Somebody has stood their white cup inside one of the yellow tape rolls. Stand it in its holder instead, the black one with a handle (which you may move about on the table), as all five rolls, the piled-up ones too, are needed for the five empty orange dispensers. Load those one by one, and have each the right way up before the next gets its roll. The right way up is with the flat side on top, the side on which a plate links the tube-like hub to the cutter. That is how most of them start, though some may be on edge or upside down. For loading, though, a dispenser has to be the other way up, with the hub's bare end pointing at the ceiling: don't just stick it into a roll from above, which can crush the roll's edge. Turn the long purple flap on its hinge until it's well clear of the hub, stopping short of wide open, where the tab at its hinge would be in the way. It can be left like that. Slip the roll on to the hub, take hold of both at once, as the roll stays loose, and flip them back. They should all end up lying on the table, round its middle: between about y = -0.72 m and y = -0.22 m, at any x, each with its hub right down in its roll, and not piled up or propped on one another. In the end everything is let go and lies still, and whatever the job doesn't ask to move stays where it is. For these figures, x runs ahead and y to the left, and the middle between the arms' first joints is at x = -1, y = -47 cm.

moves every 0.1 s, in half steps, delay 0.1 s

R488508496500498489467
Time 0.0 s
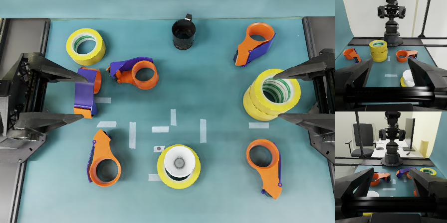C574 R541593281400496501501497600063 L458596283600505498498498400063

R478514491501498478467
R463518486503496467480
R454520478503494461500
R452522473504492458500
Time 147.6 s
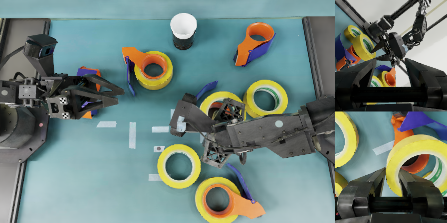C574 R524651278498597523538479590020 L470612290600500497498423437050

R500494500
R500494500
R500494500
R499494498
R500494500
R500494500
R500494500
R500494500
R500494500
R500494500
R500494500
R497506499503500503490
R496518499505500507490
R497524499504500505490
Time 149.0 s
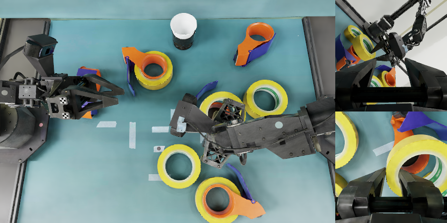C574 R524652278497597524539479590020 L470612290600500497498423437050

R499522498
R501518502
R499512504
R501508508
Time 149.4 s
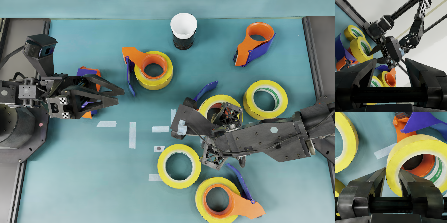C574 R524656278496597525539478590020 L470612290600500497498423437050

R500506513
R499502515496500501490
R500500517494500500490
R502498516485502499490
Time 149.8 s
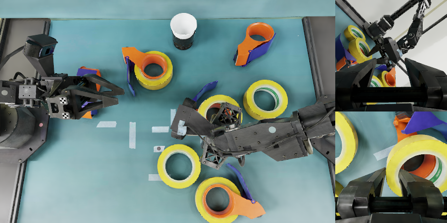C574 R524658278496597524538479590020 L470612290600500497498423437050

R500494513476502498490
R499492509472502499490
R497488510471502502490
R494486506478502504490
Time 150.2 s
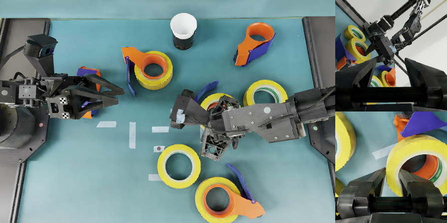C574 R525659280499600509537492592020 L470612290600500497498423437050

R494486506482502504490
R493486505491502503490
R492486503495502504490
R492484503
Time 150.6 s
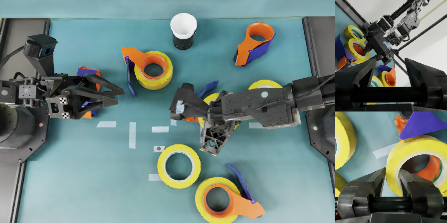C574 R525659280500600502539498592020 L470612290600500497498423437050

R492484503
R491484503
R491486505
R491484505
R491484505
R491484505
R491484505
R491486505
R493486505
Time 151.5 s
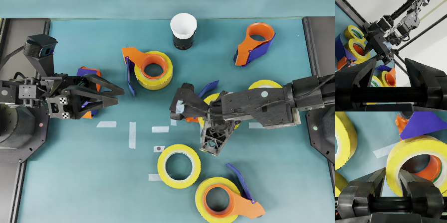C574 R524659280500600501538499592020 L470612290600500497498423437050

R494488502
R494488500
R494490500
R496490499
R496492501
R496492501
R496492501
R496490499
R497492499
R496492501
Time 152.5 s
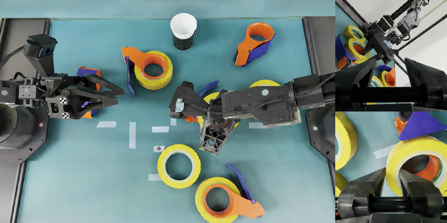C574 R524658281499600501539499592020 L470612290600500497498423437050

R496494501
R496494501
R498494501
R498494501
R496494501501500504531
R498494501501500502531
R498494501501500502525
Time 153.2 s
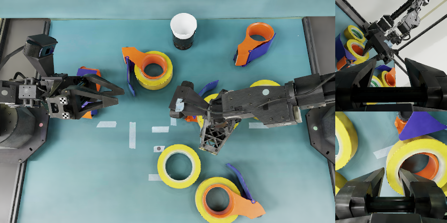C574 R524658281498600502539499592044 L470612290600500497498423437050

R500496500501500502506
hold
hold
hold
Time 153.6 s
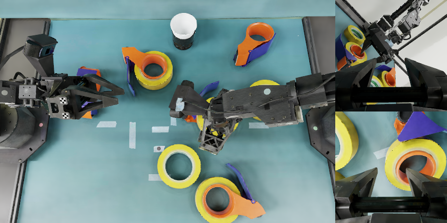C574 R524657281498600502538499592050 L470612290600500497498423437050

R501514502499504498500
R503530501496510495500
R505540502496510495500
R508544504498508494500
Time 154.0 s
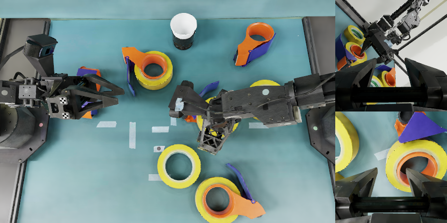C574 R523659281497600501540500592050 L470612290600500497498423437050

R510540503500504494500
R511536500500504494500
R511526500500502494460
R511518500499502496460
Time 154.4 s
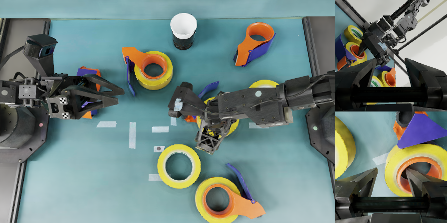C574 R523663281498600501542500591043 L470612290600500497498423437050

R511516500499502496464
R511514500501502496475
R511514500501502496475
R513516500500502494475
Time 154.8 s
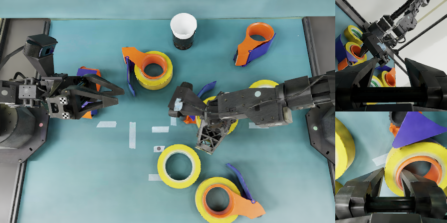C574 R523663281498600500543501590026 L470612290600500497498423437050

R511498500
R511480500
R502452495498502507490
R488426491497502522490
R486430490496502525490
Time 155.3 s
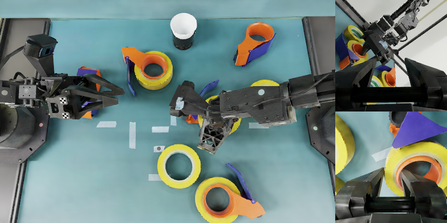C574 R523657281495600500543502590026 L470612290600500497498423437050

R486442486496500531490
R487450481496500536490
R481448477496500542490
R479446476495502544490
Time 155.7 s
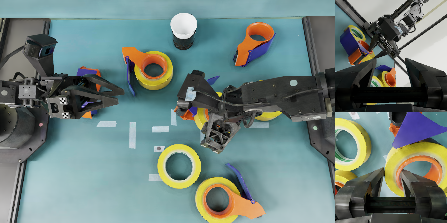C574 R521648279477597498543512590026 L470612290600500497498423437050

R477446477493502545490
R475446479493502545490
R476446481493502545490
R475442479495502544490
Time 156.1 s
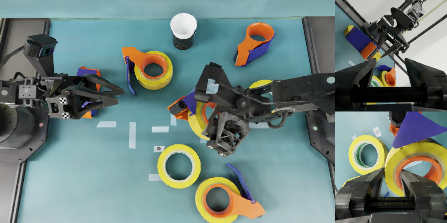C574 R516638277452588495539526588026 L470612290600500497498423437050

R474440480495502544490
R474438480493502545490
R473436484493502545490
R472436487493504545490
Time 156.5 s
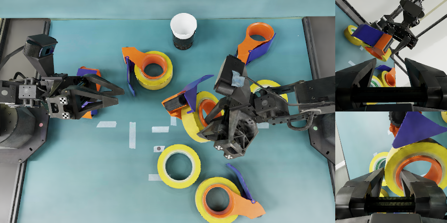C574 R511626274428569494532541585026 L470612290600500497498423437050

R473434489495504544490
R473432489493504545490
R471430491493506545490
R470428494494506547490
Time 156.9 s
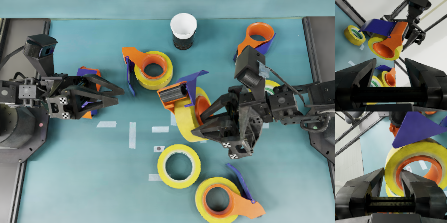C574 R507614273412547494523552582026 L470612290600500497498423437050

R471428496495506546490
R471428496495506546490
R471432498494508543490 L523508498
R475444501495508538490 L544514497
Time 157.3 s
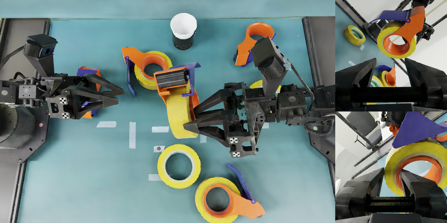C574 R503603273403525497513559580026 L471612290600501497499422437050

R478462497498506529490 L547510496
R480484499500504523490 L544504493
R482500496499504520490 L537502495
R483508495500504517490 L531500493
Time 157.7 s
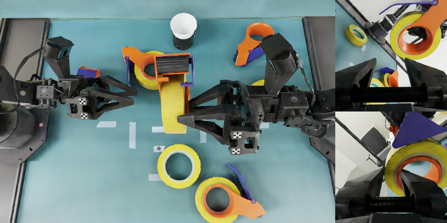C574 R499595275400505502505564577026 L479615291600502498500422437050

R488512496500502513490 L523500494
R492514495500500506490 L519494493
R495518493 L519492493
R495520493 L518492491
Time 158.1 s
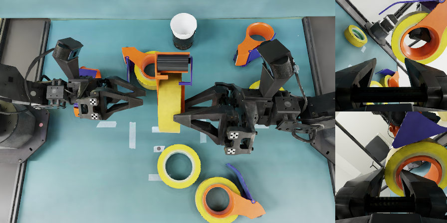C574 R498596275400500503502565576026 L482616291600502498500422437050

R497520492 L519492493
R497520492 L517492494
R497514492 L512492493
R497514491 L506492494
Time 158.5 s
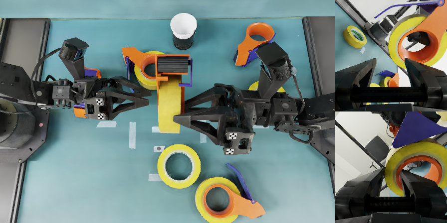C574 R498597275400500503502565576026 L485616291600502498500422437050

R497512491 L502492493
R495508493 L502492493
R495510493 L502492493
R497508492 L502492493
R497508492 L500490494
R497508492 L500490494
R497508492 L500492494
R497508492 L500492494
R497508492 L500492494
R498508494 L502492493
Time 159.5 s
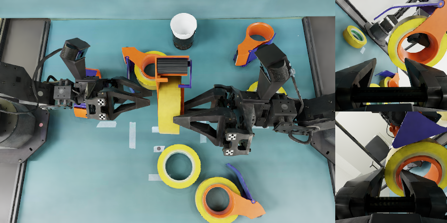C574 R498598275400500503502565576026 L485616291600502498500422437050

R497506497 L502492493
R497508497 L501492496
R497508497 L501492496
R498504494 L501492496
R499504496 L501492496
R499506496 L501492496
R499506496 L501492496
R499506496 L501492497
R499504496 L502492499
R499506496 L499494498
R499504496 L499494498
R498504494 L499494498
R499504496 L499494498
R499504496 L499494498
R499504496 L499494498
R499504496 L499494498
R499504496 L500494500
R499506496 L517488500504504494500
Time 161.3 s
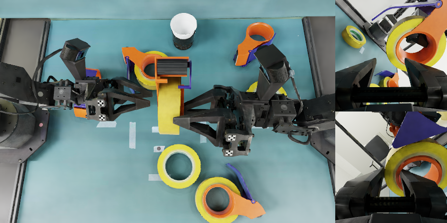C574 R498598274400500503502564577026 L485616290600502497500422437050

R499502498 L535484502509508490500
R499502498 L546486503507506491500
L549492506505502496500
L546496503
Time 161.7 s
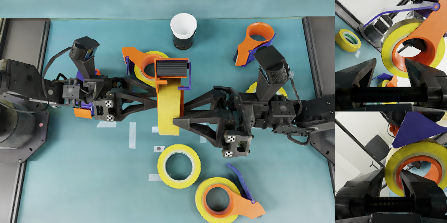C574 R498599274400500503502564577026 L491614289600498494494425435050

L540496500
L533498497
L526498495
L516496496499500498460
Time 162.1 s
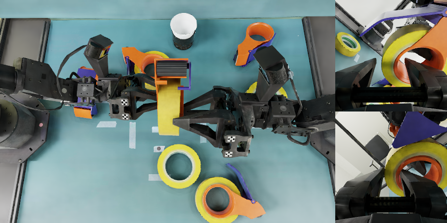C574 R498599274400500503502564577026 L498614290600498494494425434050

L508496499500500500460
L501496497500500500465
L502494499500500500472
L501494497499500498472
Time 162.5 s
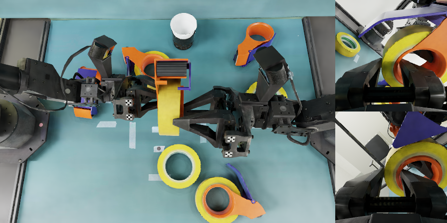C574 R498599274400500503502564577026 L499615290600498494494425434029

L501494497499500498472
R498498501500500500522 L500494500
R498500501500500500522 L501494497
R499498498500500500517 L499494498502502499475
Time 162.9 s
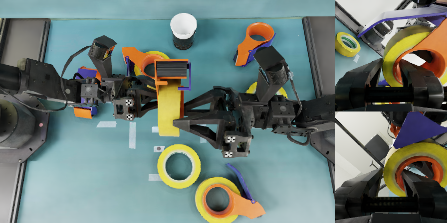C574 R498599274400500503502564577038 L499615290600498494495425434026

L500492500501500497475
L500490500501500497475
L501490502
L500488500
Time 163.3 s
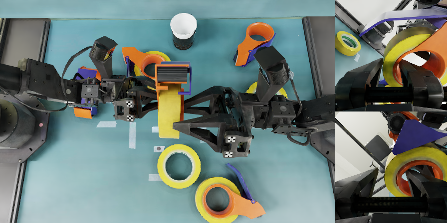C574 R498599274400499503502564577048 L499615289600499494495425434026

R517500500 L489490500
R533500499 L479490501
R561502497 L465496491507500508490
R578504497 L453500481516502515490
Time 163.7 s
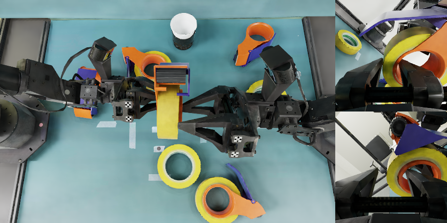C574 R501598274400499503501564577048 L498616289600500493496426433026

R565506498 L459500481516502514490
R567512497499500498507 L465506474517504517490
R574516499501500497507 L469510473518504521490
R571516498 L472510476518502519490
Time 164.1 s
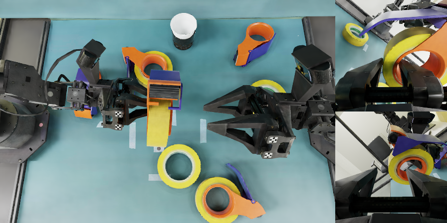C574 R513597273400498503501564577052 L491619286599513493503433425026

R573514501 L471516472518504521490
R577516502 L466526472520506527490
R558516500498500494500 L474518480514506521490
R530508500498500494500 L473520478514506522490
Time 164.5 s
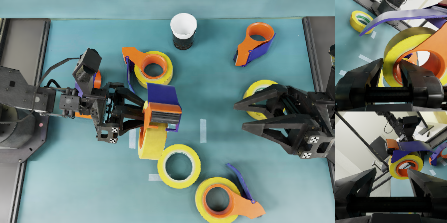C574 R526596273400496503500563577054 L487623281596529492510445417026

R511498500500500494500 L470526477518508527490
R502500499500500494500 L465532468520512533490
R497504499 L465534468520514533490
R497504497 L468528469520516531490
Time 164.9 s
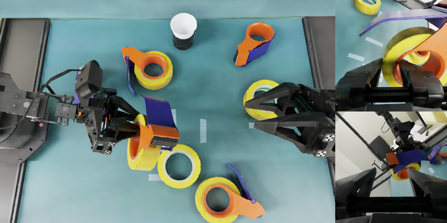C574 R530595274400498503501564577054 L480632276586551491515460410026

R497506497 L472522470520516531490
R497506497 L472522470520518531490
R495506498 L472520470520520531490
R495506498 L472522470516520532490
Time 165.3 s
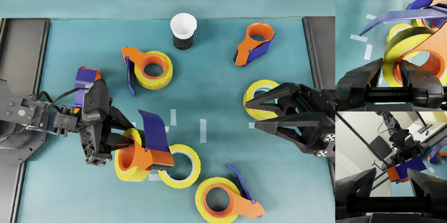C574 R530595274400498503501564577054 L474639272573567491511475404026

R495506498 L472520470513518531490
R495506498 L472522470514518533490
R495506498 L471522468514520533490
R495506498 L472520470514522533490
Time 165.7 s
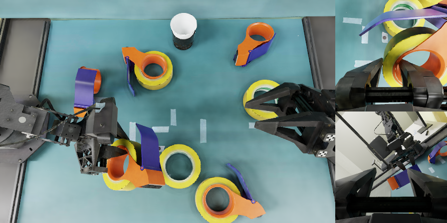C574 R530595273400498503501564577054 L468644267556582491503487401026

R496506499 L469518469514522533490
R497506499 L470516470512520534490
L470516470512522534490
R498504501 L472516470512522534490
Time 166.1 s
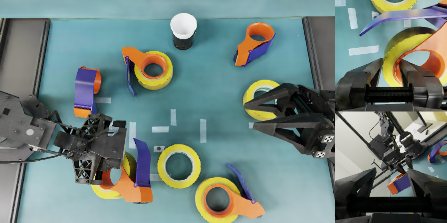C574 R529595273400499503502564577054 L461650262533594493488496401026

L470518470512522534490
L478530474508518529490
L484536480506514521490
L491534488505508513490
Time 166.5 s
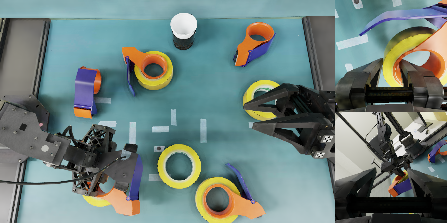C574 R529595273400499503502564577054 L456655258515599496477499403026

L495524491503504508490
L498520494
L502516495
L501514496
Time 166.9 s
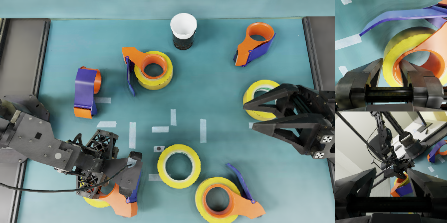C574 R529596273400499503502563577054 L455660257510599497474500403026

L497514497
L496514499
L494516500
L494516500
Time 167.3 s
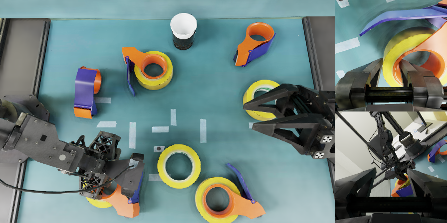C574 R529596273400499503502564577054 L456663256511599497474500403026

L494510500501500502519
L494504500501500502519
L492502501501500502516
L492502501
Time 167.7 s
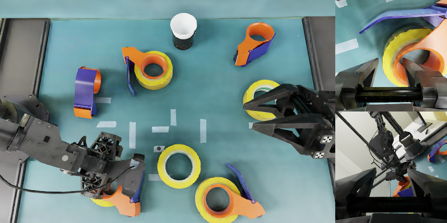C574 R529596273400499503502564577054 L456664256511599497474500403043

L492502501
L492502501
L492502501
L492502501
L492502501
L492502501
L494502502
L494502502
hold
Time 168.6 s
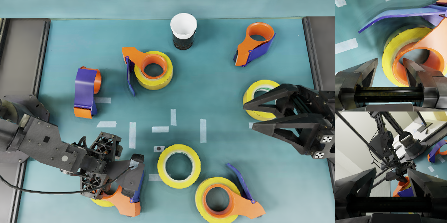C574 R529596273400499503502564577054 L455665256510599497474500404044

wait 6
L500480500
L500462500
L509432512500504500519
L518410521499510498519
